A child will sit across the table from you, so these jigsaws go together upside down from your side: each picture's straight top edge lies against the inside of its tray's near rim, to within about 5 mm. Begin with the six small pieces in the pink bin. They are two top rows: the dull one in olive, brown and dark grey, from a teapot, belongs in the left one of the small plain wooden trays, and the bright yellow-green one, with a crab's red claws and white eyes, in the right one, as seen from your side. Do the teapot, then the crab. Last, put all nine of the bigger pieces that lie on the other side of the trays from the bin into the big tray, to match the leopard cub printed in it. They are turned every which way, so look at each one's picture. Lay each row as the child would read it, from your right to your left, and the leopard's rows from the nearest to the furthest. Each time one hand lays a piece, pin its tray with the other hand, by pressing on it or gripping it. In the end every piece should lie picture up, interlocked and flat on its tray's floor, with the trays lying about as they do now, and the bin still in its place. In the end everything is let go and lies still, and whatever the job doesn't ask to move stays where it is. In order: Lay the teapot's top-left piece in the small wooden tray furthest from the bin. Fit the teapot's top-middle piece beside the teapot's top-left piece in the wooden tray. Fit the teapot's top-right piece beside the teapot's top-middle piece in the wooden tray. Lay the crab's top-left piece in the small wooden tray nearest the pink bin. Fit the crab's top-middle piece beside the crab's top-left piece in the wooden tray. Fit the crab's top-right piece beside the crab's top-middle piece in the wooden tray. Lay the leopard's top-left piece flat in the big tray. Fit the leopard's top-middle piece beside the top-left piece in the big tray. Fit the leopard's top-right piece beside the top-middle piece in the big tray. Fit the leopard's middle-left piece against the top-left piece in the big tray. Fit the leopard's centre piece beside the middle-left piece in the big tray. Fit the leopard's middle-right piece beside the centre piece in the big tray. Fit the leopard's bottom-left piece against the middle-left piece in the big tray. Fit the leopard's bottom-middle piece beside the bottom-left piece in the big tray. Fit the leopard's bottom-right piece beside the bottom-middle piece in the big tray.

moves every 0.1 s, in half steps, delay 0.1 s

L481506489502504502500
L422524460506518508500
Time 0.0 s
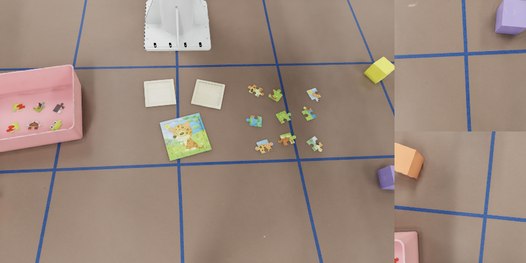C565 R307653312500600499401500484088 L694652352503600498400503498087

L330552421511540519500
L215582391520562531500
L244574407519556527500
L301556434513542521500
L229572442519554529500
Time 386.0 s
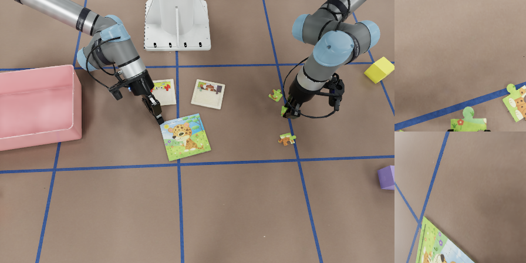C565 R478700348541571443459571558000 L585691357500600500472500404038

L500466502500554500490
L500474502500540500490
L500482502500526500490
L500488500500516500490
L500494500500508500490
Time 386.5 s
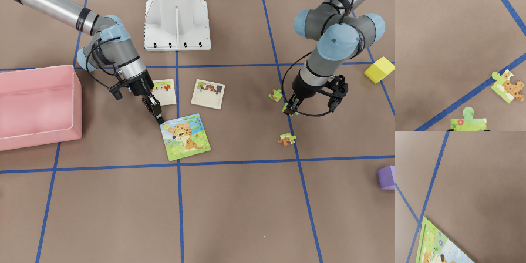C565 R478700348541571443459571558000 L585686357500600500447500415038

L498496500
hold
hold
hold
hold
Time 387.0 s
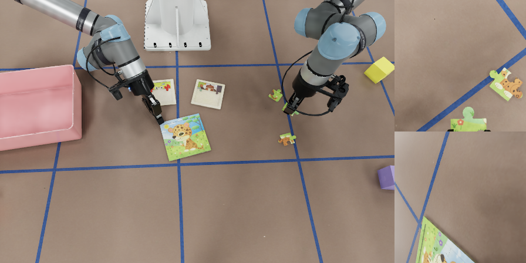C565 R478700348541571443459571558000 L585686358500600500445500417038

hold
L498502498500496500490
L490504493500492500490
L481510487500486500490
L467518476500478500490
L452524467502468500490
L434530459502460500490
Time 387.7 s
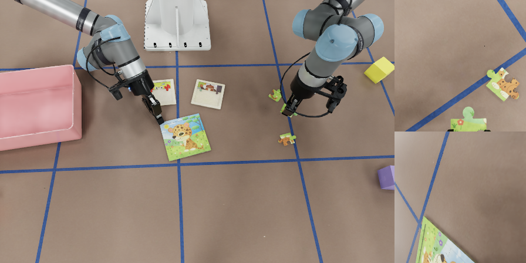C565 R478700348541571443459571558000 L582686356500600499450499413038

L416532450502450498490
L401534443500442498490
L387534438500436498490
L373534433500430500490
L361532433500424500490
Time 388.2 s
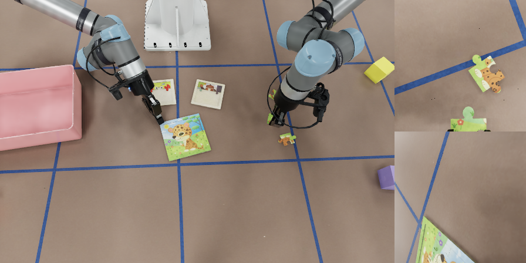C565 R478700348541571443459571558000 L570691348500600500475500403038

L349528432500420500490
L339522432500416500490
L331516433500414500490
L325510437500412500490
L323502441500412500490
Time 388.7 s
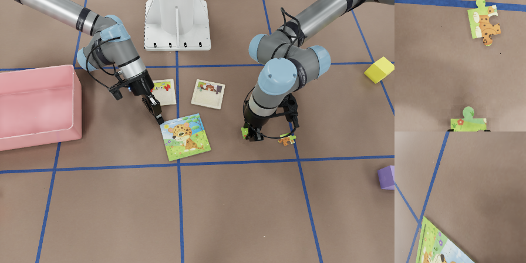C565 R478700348541571443459571558000 L547695337500600500517500401038

L321496445500414500490
L322488451500416500490
L326484457500418500490
L334478463500420500490
L341474470500426500490
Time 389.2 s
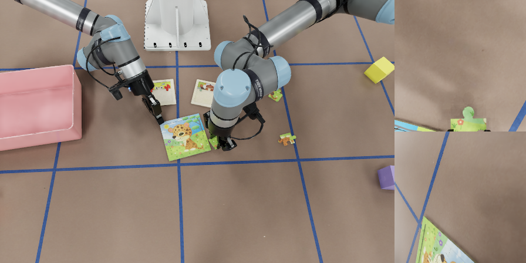C565 R478700348541571443459571558000 L521694329500600500558500419038

L353472474500430500490
L367470479500438500490
L383472484500446500490
L400474489500454500490
L420478494500464500490
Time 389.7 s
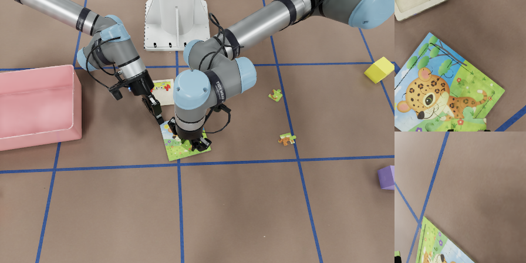C565 R478700348541571443459571558000 L501690325500600500582500442038

L442484497500474500490
L464492500500484500490
L480496501502490500490
L490500501
L494502502
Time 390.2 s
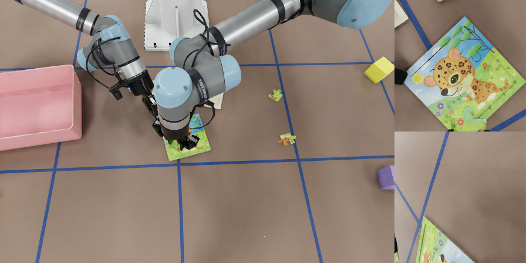C565 R478700348541571443459571558000 L491687323500600500590500456038

L496502502
hold
L500502502500498500490
L500500502500490500490
L500500502500476500490
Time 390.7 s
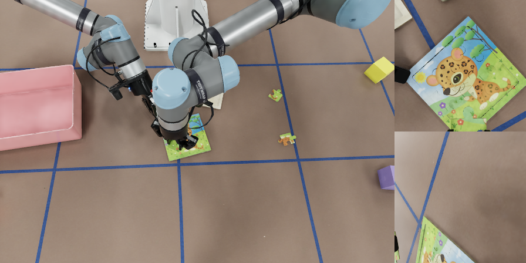C565 R478700348541571443459571558000 L491687324500600500590500457038

L500500500500460500490
L500500500500444500490
L500500500500430500490
L500500500500422500490
L502500500500418500490
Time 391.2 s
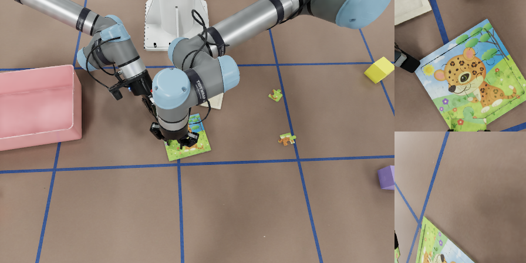C565 R478700348541571443459571558000 L491687324500600500598500478038

L502500500500420500490
L502500500500426500490
L502500498500436500490
L502498498500452500490
L502498498500468500490
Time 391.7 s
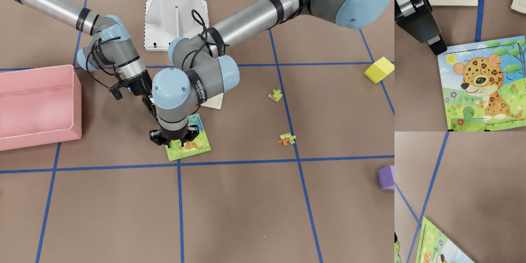C565 R478700348541571443459571558000 L491687324500600501598500518038

L502500498498482500490
L502500498498490500490
hold
hold
hold
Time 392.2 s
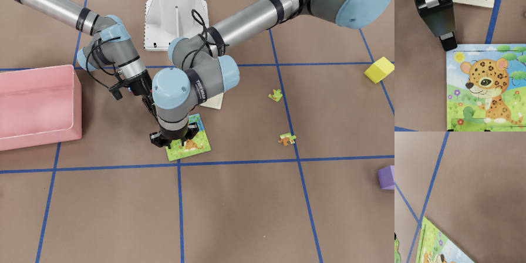C565 R478700348541571443459571558000 L490687323500600500596500529038

hold
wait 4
L498522500
L498566502
L500590502
L498578502
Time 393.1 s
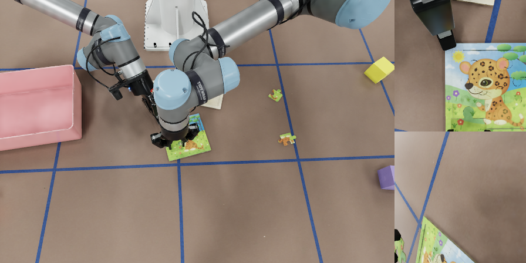C565 R478700348541571443459571558000 L491690324500600500596500529038

L498554502
L498530500
L498514500
L498506500
L496500500
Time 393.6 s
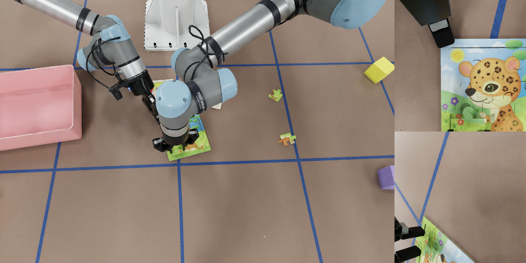C565 R478700348541571443459571558000 L491698324500600500596500529038

L496498498
L498498498
hold
hold
hold
